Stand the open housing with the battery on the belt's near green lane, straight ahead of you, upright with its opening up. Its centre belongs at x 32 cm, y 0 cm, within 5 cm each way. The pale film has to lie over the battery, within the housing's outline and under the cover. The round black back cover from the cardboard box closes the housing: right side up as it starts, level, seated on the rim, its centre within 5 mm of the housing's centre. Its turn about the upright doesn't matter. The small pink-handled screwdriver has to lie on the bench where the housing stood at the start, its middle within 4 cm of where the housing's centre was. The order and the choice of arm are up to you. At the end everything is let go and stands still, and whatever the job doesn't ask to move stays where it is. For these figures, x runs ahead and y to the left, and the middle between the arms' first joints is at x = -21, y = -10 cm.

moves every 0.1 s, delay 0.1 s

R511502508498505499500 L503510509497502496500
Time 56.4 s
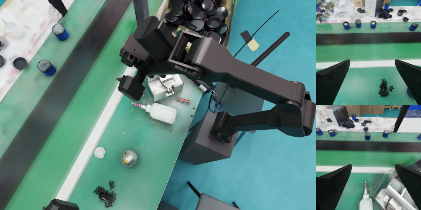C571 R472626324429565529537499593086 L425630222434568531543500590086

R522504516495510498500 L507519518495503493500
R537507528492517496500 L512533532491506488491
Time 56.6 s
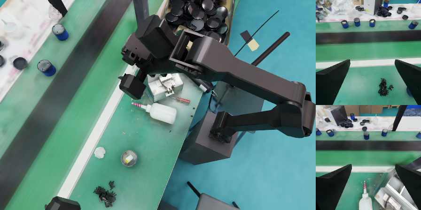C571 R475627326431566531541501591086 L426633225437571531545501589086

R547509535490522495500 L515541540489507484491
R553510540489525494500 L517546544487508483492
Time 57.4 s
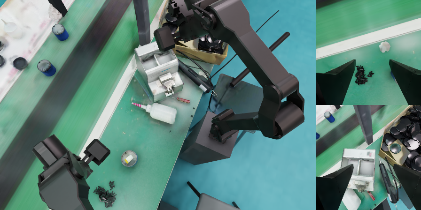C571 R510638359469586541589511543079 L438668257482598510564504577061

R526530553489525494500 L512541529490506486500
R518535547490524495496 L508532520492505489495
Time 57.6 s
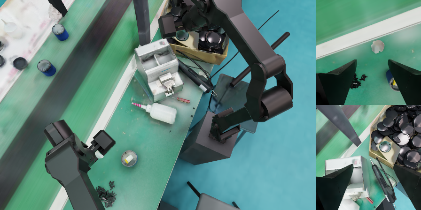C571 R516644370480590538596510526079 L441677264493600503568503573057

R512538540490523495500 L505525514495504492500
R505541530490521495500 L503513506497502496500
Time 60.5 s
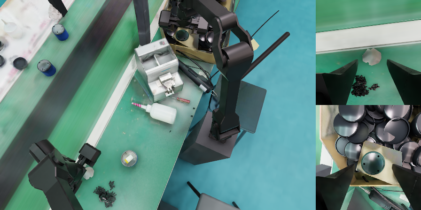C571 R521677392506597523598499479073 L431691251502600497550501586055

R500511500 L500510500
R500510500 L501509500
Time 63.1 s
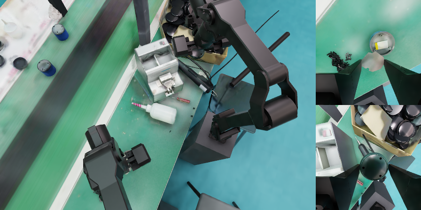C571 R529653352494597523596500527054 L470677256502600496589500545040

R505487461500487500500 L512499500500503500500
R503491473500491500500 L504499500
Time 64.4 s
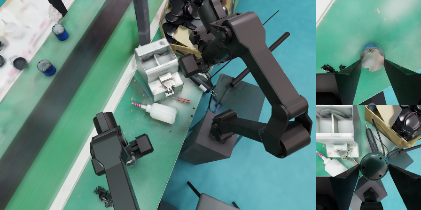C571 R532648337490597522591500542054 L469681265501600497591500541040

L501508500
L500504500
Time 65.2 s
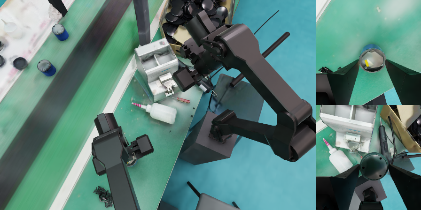C571 R524652327484597519577500563054 L469681264501600497591500540052

R461519454500466500500 L492483466515489512506
R461520452500468500500 L489493452519484516512
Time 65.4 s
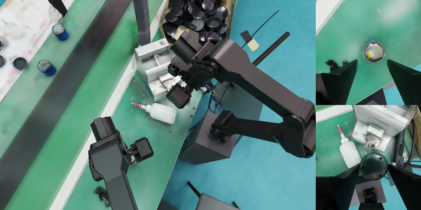C571 R514657315480597513555500584054 L468675257494600506588503547062

R460521450500471500500 L488496447521483517507
R460522449500473500500 L487498443522482517511
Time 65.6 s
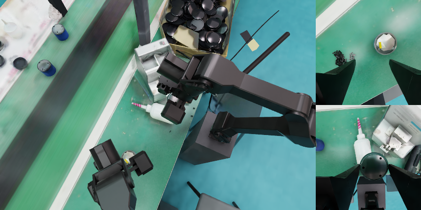C571 R506661305477597508536501593054 L466674246480596519581505558070

R461523448500474500500 L487498443521483517506
R461523447500474500500 L488498444520483516511
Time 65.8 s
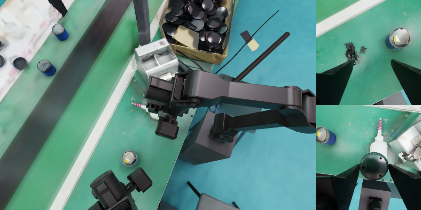C571 R499666295476597504518501598054 L463673235466589529573505569077

R461523447500475500500 L488498446520483516506
R463523449500476500500 L491499460515488512506
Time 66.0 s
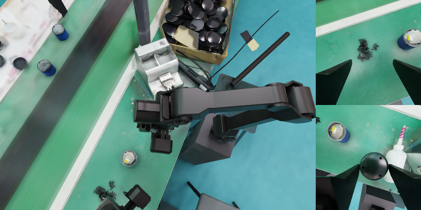C571 R493669286476597500505501600054 L461673226455583535565504576081

R463522450500476500500 L494499473510492509500
R472516463500481500500 L498499488505497504500
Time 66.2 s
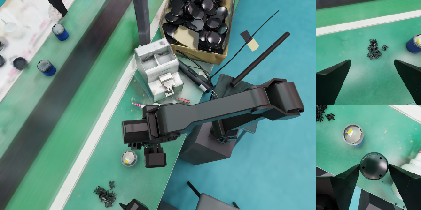C571 R486674276476597497488500599054 L460673219446575538559501581084

R481511474500487500500 L500500496
R491505488500494500500
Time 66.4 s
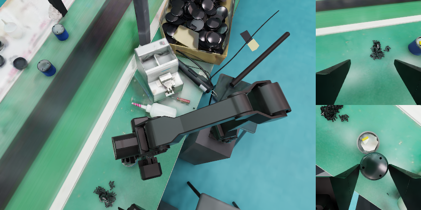C571 R480678268477597493474501597054 L459673217444573540557500582084

R497502496
hold
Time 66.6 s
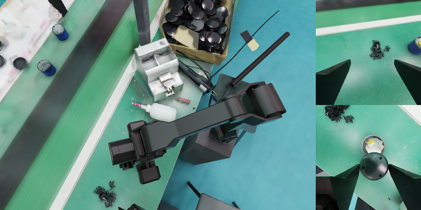C571 R480678267477597493472501596054 L459673217444573540557499582084

hold
hold
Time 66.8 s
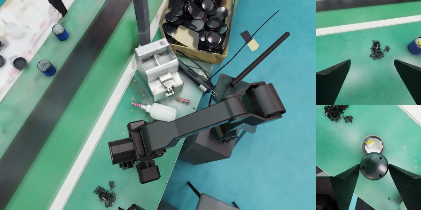C571 R480678267477597493472501596054 L459673217444573540557500582084

hold
R490503498
R481504495
R476505493
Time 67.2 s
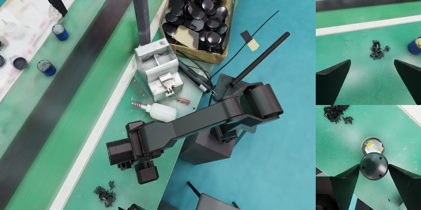C571 R477679267478597493472501596054 L459673217444573540557500582084

R475505492
R485509496
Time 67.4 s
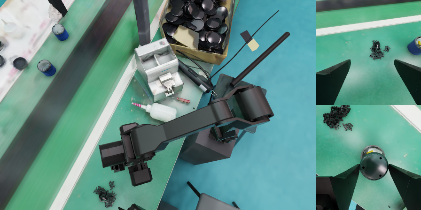C571 R471680265478597493472501596054 L459673217444573540558500582084

R495512499
R500511500
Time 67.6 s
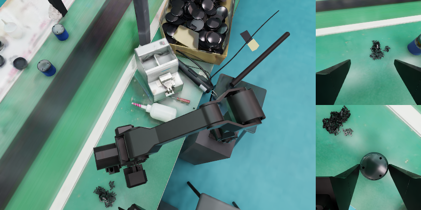C571 R470682264477597493472501596054 L459673217444573540558500582084

R500509500
R501506500
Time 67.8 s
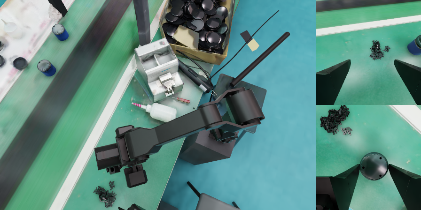C571 R470683264477597493472500596054 L459673217444573540558500582084

R501505501
R501501501500500499515
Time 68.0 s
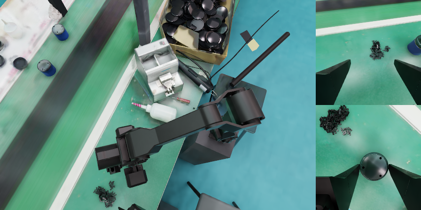C571 R470683264477597493472500596054 L460673217444573540558500582084

R501499500500500499515
R501498500500500499509
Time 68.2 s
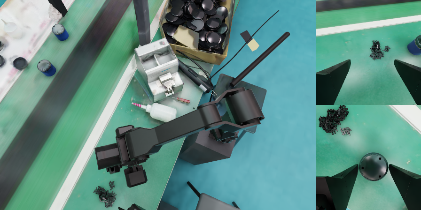C571 R470684264477597493472500596065 L460673217444573540558500582084

R501495500
R502483501
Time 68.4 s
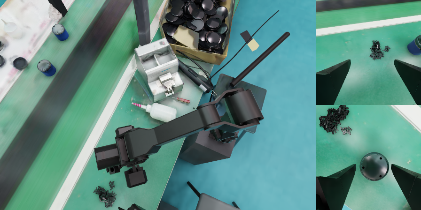C571 R470683264478597493472501596069 L460673217444573540558500582084

R502472503
R518477520500507503493
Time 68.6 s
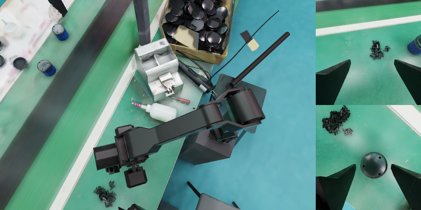C571 R470679264478597493472501596069 L460673217444573540558500582084

R533489536500513504493
R543500546500515504490 L504502512500504500500
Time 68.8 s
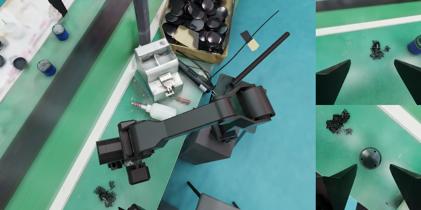C571 R476675271475597494480500598060 L460673217444573540558500582084

R544503549500515505494 L508503525500509501500
R545504549500515505489 L513504537500514501500
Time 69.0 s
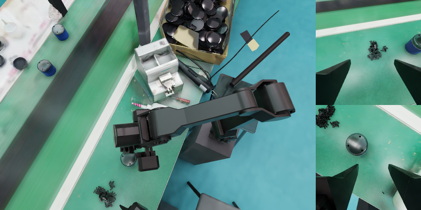C571 R483675279472596497488500599054 L461673221446573542561500579084

R544501549500516505500 L515505544499516500500
R545501549500516504488 L517505548500518500500
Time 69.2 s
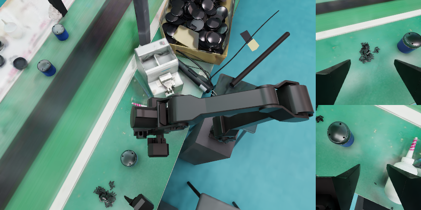C571 R491675289468595500499500600047 L463674228450573547569500572084

R545500549500515504500 L517504548500518500500
R545502548500515504487 L517504547500517500500
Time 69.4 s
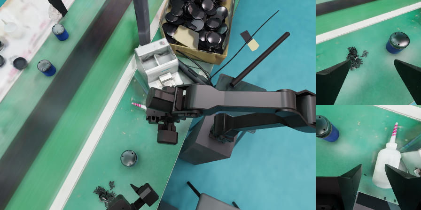C571 R500675299465594504511500599039 L466675238456573553577501563084

R545504547500515505500 L517504547500517500500
R538512540500511504494 L513503537500514500500
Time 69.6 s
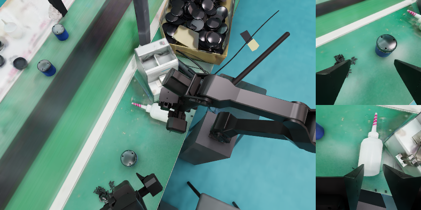C571 R509675309463592507521501598031 L470676247463573557585501553084

R532519534500506502500 L509502528500511500500
R522521523 L504501514500505500500
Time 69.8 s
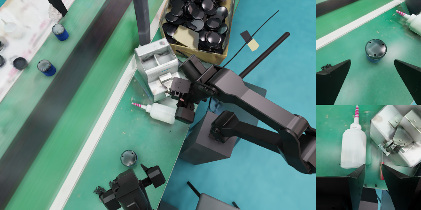C571 R516678317461592510528502596031 L472677254469573561589501545084

R515519516 L502500505
R506511507
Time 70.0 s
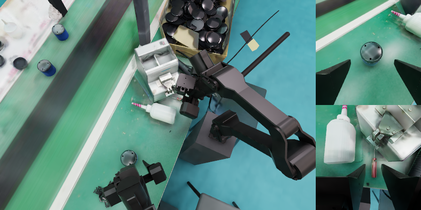C571 R520682322461591510528501596030 L473677257471573562591500542084

R502504502
hold
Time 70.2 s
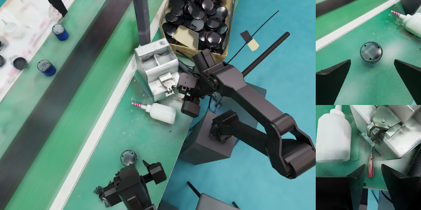C571 R521684323460591510528501596030 L473677257471573562591500542084

hold
hold
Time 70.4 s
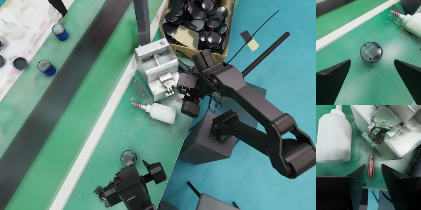C571 R520684323460591510528501596030 L473677257471573562591500542084

R501506499500502500500 L497509504
R502513498500503499500 L495516509
R503517497500504499500 L495521511
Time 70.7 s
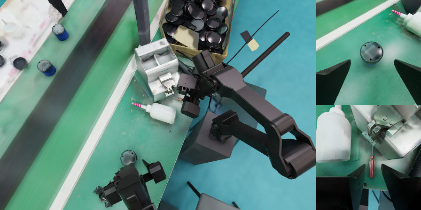C571 R521685323461591511530502595030 L472679258471573562591500542084

R503518498500504499500 L495521512
R501516499 L495517511
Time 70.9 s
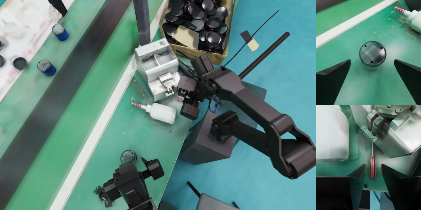C571 R521690322462592512533501594030 L471685261471573562591500542084

R499513501 L495514511
R498510500 L496511510
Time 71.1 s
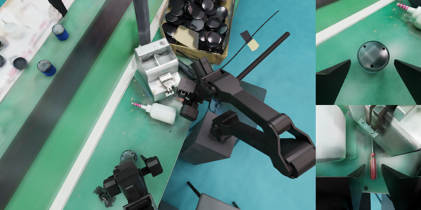C571 R521692322462592512533501594030 L470688263471573561591500542084

R499509500 L496510510
R500505500500500500477 L498506505500501500465
